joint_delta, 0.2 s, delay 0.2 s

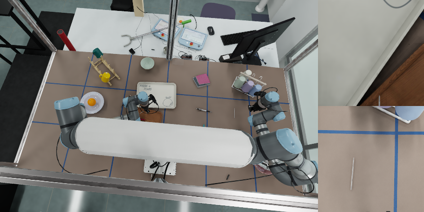R joints 77 -104 110 -81 130 19, 411 -727 206, 3 -4 -100, 1 -100 4, 26. L joints -29 -119 -98 -95 -110 -18, 398 167 51, 0 0 -100, -78 -62 0, 3. Camera -146 8 1650, 35 2 -94, 8 -100 1

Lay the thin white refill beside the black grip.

R453500513523489598501 L468479536494479416497
